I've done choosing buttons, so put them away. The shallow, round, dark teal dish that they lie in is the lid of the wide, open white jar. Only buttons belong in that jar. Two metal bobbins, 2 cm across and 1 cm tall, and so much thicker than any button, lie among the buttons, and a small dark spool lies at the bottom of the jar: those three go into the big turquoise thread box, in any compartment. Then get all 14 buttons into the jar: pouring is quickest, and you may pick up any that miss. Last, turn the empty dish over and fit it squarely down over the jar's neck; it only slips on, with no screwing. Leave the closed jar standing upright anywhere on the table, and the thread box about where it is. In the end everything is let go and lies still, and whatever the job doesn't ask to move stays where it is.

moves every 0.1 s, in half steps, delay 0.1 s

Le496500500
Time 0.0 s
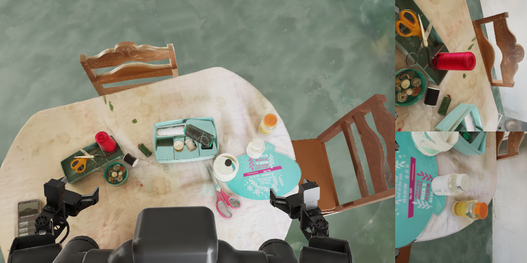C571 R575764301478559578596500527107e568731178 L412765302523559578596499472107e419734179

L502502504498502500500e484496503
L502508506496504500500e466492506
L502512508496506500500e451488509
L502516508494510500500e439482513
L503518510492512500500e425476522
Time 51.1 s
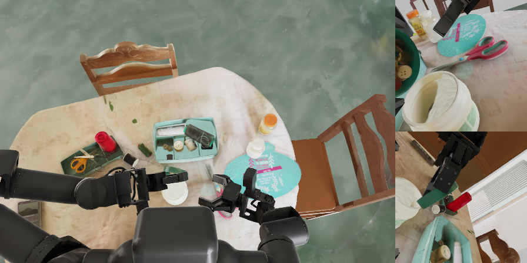C571 R506762297409519536540556573105e568747195 L490764305570563534430570512085e375690279

R509488511485508521500e514498503 L497506480524500495490
R510494507485506519500 L497504484524500495490
R508492508485508521500 L497506482522500493490
R505490510485508517500e506500502 L495506484524500493490
R503490510487506513500e522498507 L493510486524500495490
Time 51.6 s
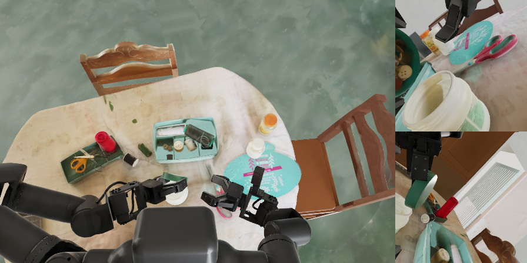C571 R507759299408506540531573561102e567748196 L490762302574547549435569532085e374698276

R502494506490500499500 L495510486524498495490
R500492506490496491500 L497508486524500495490
R495482510497494484500e534510536 L497508484528500496490
R491482510499494478500e540510546 L497506486532500494490
R486484505497490476500 L501508488532502498490
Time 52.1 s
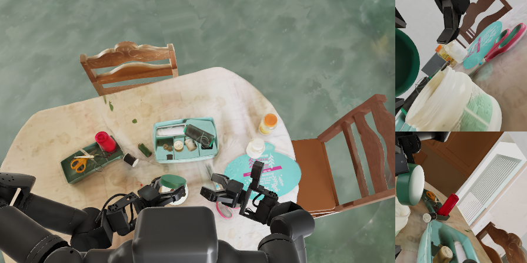C571 R506757300409514538535577554102e572749202 L489761300575527560438561550085e376707274

R486484507497490476500 L500506496532502502490
R487482511501492478500e522518567 L504500504532504510490
R485480511501494480500e526512568 L507500510531506520490
R484488505497492480500 L509494515533508522490
R484488507499492482500 L509490519533506520490
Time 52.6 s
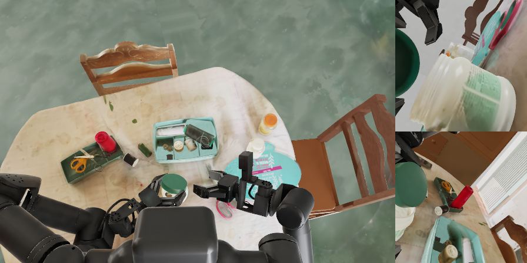C571 R502754301412535530547570554102e578753217 L490761300576515563437538567085e378712275

R483486511499492482500e550490577 L509492519533506520490
R482488507497492480500e582470580 L511492517533508522490
R492500504499494486500 L505494510519504513490
R490498501499494490500 L506492508518504509490
R488496501497494488500e545470552 L508496508521504513490
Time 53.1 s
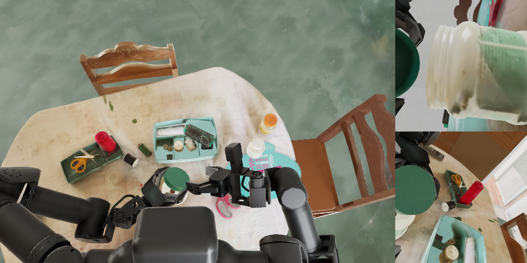C571 R499752302417549525554563556102e588751234 L491759303577512563436510577085e379709278

R488494503499494488500e547466555 L507496510519504513490
R496498502498496492500 L506496506512504507490
R494496502498498494500 L504496504512502507490
R492496504498498492500 L504498506515502511490
R490496501499496490500 L506496506515504511490
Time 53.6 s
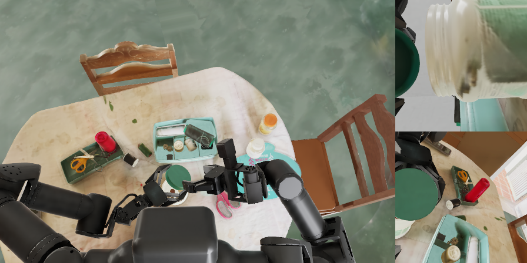C571 R496751302421557521558559557102e595745245 L492759305578510562439491578085e379708280

R492496504499496490500 L506494508515504511490
R496496502498496494500 L504496504510502507490
hold
hold
hold
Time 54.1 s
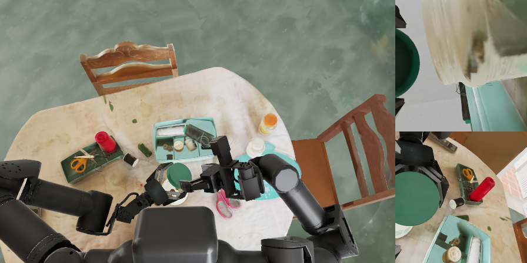C571 R495750302423561519559556558102e596743251 L493758306578509562440483578085e380706281

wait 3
R492506504
R484510505
R480512505
R480512505
R480512505
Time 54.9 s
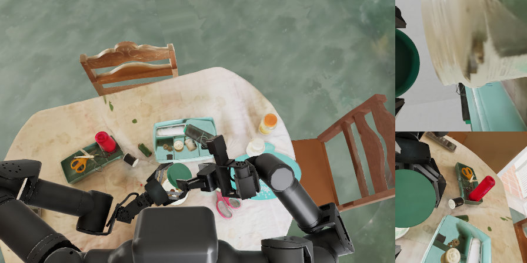C571 R493752303423562519560557557102e593745252 L493758306578509561440483578085e380706281

R482512503
R484512503
R484510503
R482510503
R482510501
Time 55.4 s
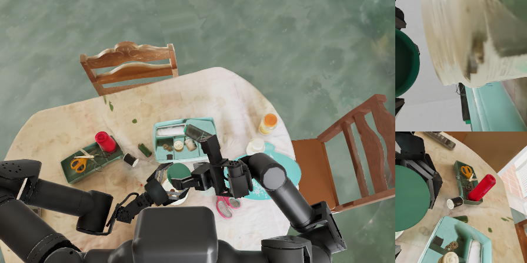C571 R489755305424562519560556557102e589747253 L493758306578509561440483578085e380706281

R490506499500500502472
R496502500500500502472
R498500500500500500480
R498498498500498500491
R498498498500498502491
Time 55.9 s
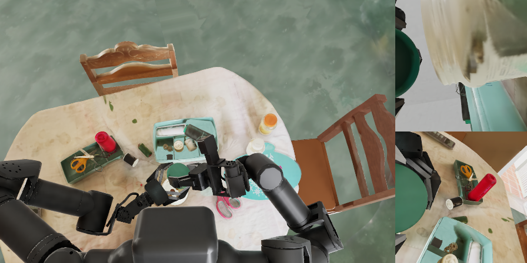C571 R487757305424562519560556557084e588748253 L493758306578509562440483578085e380706281

R498498498500500502491
L502500500500502500523
L500500500500500500523
L500500502500500500518
L500500502500500500506
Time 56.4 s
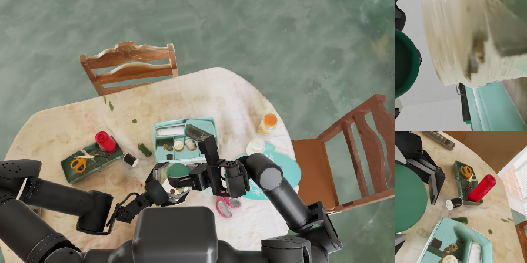C571 R487757305423561519559557557084e587749253 L493758306579509561441482579104e380706281

hold
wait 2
L490500493
L481498487498500498500
L477498481
L477498481496500498500
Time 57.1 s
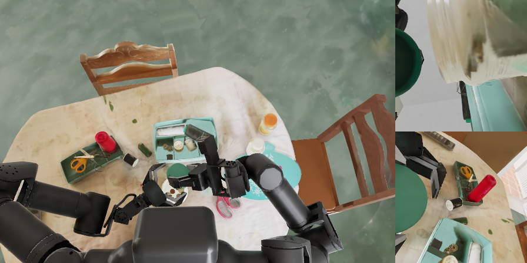C571 R487756305423561519559557557084e587749253 L490757304579509561441483579107e377705278

L477498481
L477500481
R502508494507490490490 L479498481498498498500
R503514486515482481490 L479498481
R505518488519480475490 L477498483496500498500
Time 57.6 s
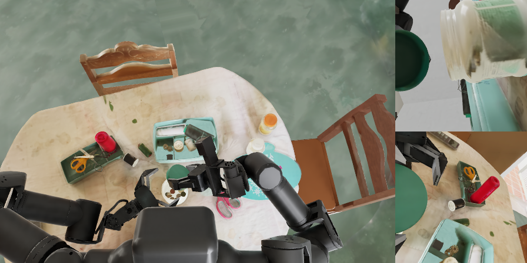C571 R487757304425564517559553561084e588748255 L485757300578508562440485579107e373704272

R505516486519478475490e515468553 L475496485
R505514486517478477490e517464555 L475492487494500498500
R507516486519478477490 L477490489492498496500
R505518484519478475490 L476488493492498494500
R503516486519478475490e501464554 L476486493492500494500
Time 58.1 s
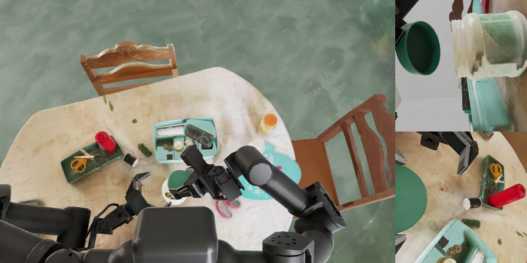C571 R488763299439577516553526581084e589741268 L479754297579509561440492579107e368701261

R503514486517478477490e503458556 L474486495492498494500
R509516488519480475490 L474484495492498494500
R507516486519478477490 L476486495492498496500
R503516484519476477490 L476484497492496494500
R500508492511488487490e500460540 L486490499496498496500
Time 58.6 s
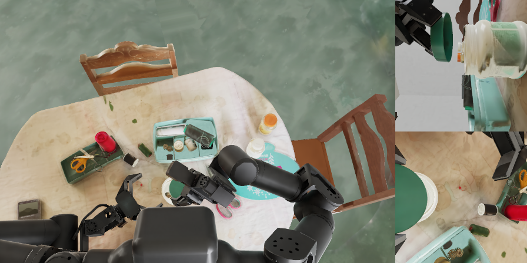C571 R489767295452586519539502592084e587734279 L473751295579509561439501579107e363698247

Re513462527 L486492499496498498500
R508500506 L486490497494500496500
R504502502 L484490499496498496500
L490494499
Re509480511 L492496500498498500500
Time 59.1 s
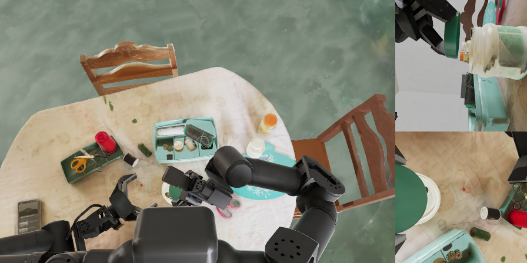C571 R489767295453586519538500593084e588730284 L470749295579508561439505579107e362698234

Re509476513 L494494498496500498500
R504500502 L492494498
L490496497498498498500
L490496497496498498500
L494496498
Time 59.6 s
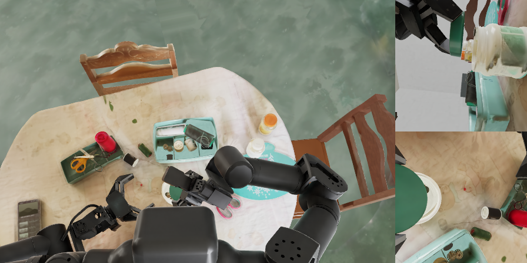C571 R489767295454586519538500593084e589727285 L468748294579508561438508578107e363698227

Re506484508
Re506486508
hold
hold
hold
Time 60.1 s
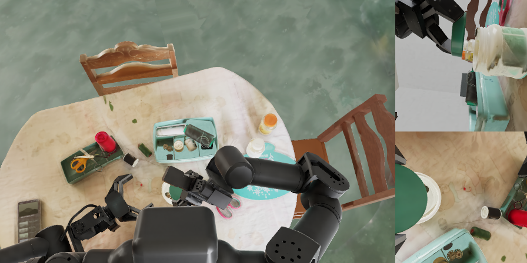C571 R489767295453586519538500593084e590726285 L467747294579509561438508578107e363698225

R490506501506500508490
R482512503511500519490
R484516495507500516490
R488516493505500512490
R490516495502500506490
R496516494
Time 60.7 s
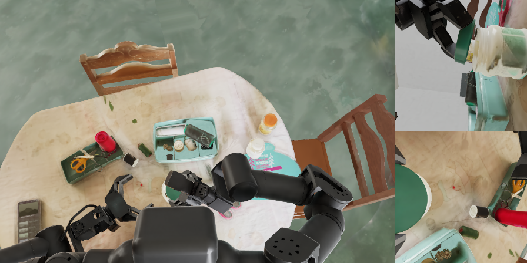C571 R486770296444579526538497592084e593731278 L467747294579509561438508578107e363698224

R494510502
R492504504
R492502504
R492502506
R492502506
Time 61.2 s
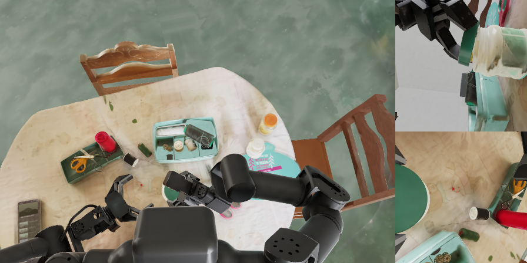C571 R484772296444579525538498592084e591732278 L467747294579509561438508578107e363698224

R492500506
R492500506
R492500506
R496498504
R498496502
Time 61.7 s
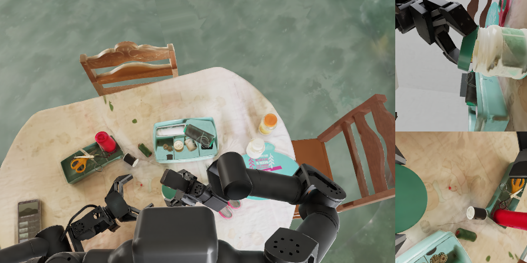C571 R482771297444579525538498592084e589733280 L467747294579509561438508578107e363698224

R498492502493500488490
R500486504483500473490
R495488512491500483490e463466558
R495496514e493478524
R502502502
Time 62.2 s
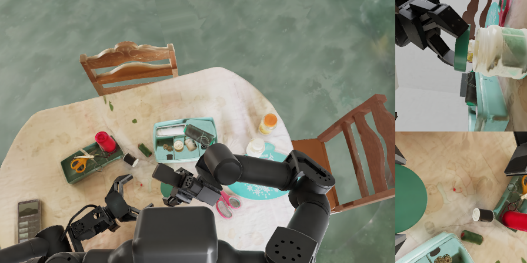C571 R482769297453586519538500593084e582729288 L467747294579509561438508578107e363698224

hold
hold
R500508502
R500514502
R500516500
R502516498
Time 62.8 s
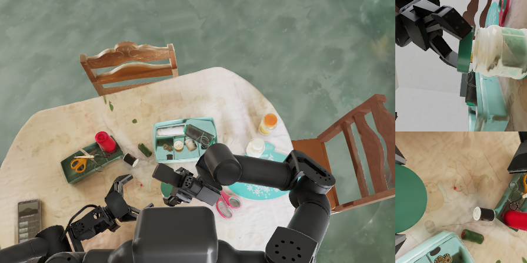C571 R482771298453586519538500593084e582729288 L467747294579509561438508578107e363698224

R502516498e506492502
R500514498e506490504
R502512500
R500512498
R500514498
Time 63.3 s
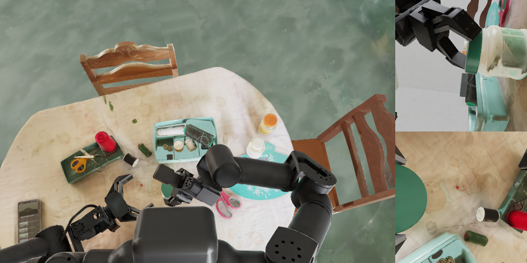C571 R482775298453586519538500593084e583729287 L467747294579509561438508578107e363698224

R500514498
R500514498
R502514498
R502510498500500500517
R502506498500500500517
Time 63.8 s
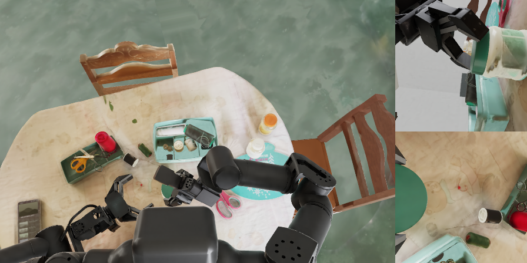C571 R482777298453586519538500593085e583730286 L467747294579509561438508578107e363698224

R500504498498500498513e502492506
Re500492506
hold
hold
hold
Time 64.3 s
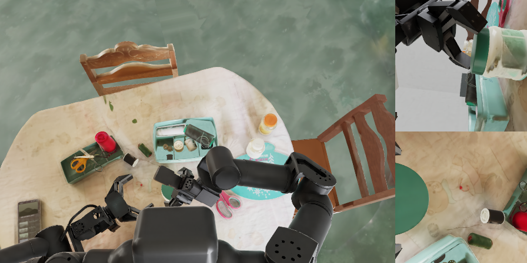C571 R482778298454587519538500593100e584729287 L467747294579509561438508578107e363698224

R504490498
R508480496
R510474499
R510472499
R512474497
R514476497
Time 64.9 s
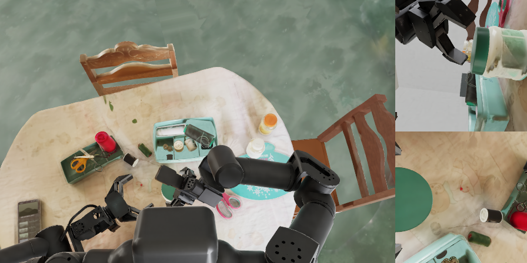C571 R484772296454587518538500593100e586727288 L467747294579509561438508578107e363698224

R516478497
R516478495
R516478495
R518478495
R518480495
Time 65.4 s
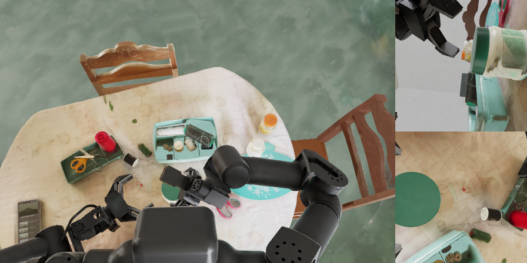C571 R489767295454587518538500593100e589723287 L467747294579509561438508578107e363698224

R518480493
R518480493
R518480495
R518480495
R518480495
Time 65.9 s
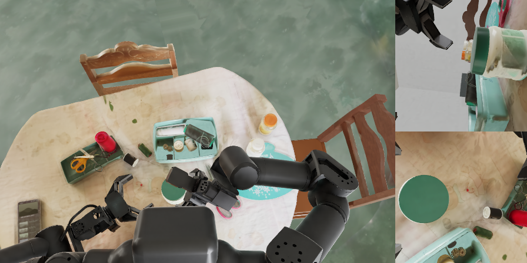C571 R493763293454587518538500593100e593720286 L467747294579509561438508578107e363698224

R510486497
R504494500
hold
hold
hold
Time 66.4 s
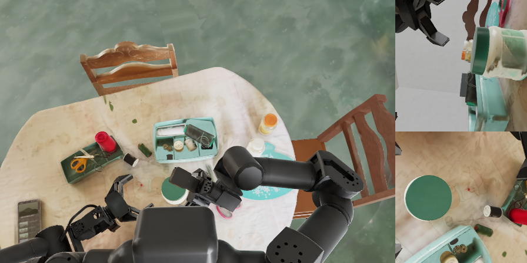C571 R495761293454587519538500593100e595719286 L467747294579509561438508578107e363698224

hold
hold
hold
hold
hold
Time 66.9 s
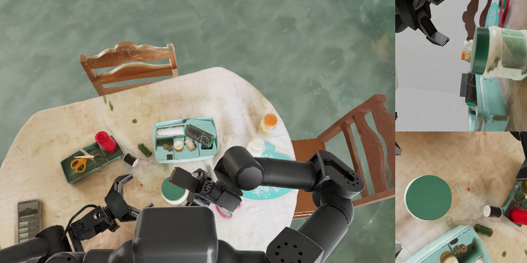C571 R495761293454587519538500593100e595718286 L467747294579509561438508578107e363698224

hold
hold
hold
hold
hold
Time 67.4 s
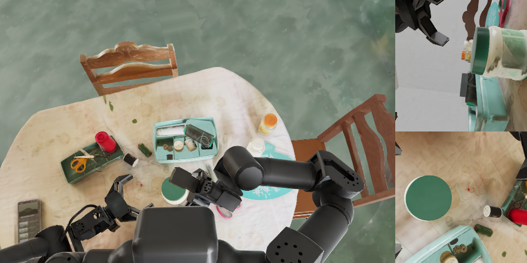C571 R495761293454587519538500593100e595718286 L467747294579509561438508578107e363698224

done
